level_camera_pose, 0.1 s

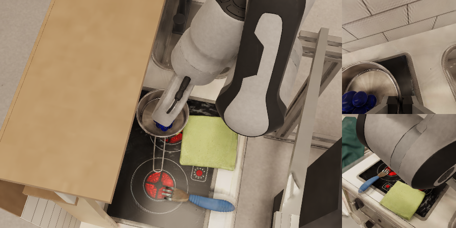R 4 747 356, -33 94 -3, 39 17 90, 6. Camera 808, 0 92 38, 100 0 0
R501687339467594497539517590006

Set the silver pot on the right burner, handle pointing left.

R500690341469595498542516589000
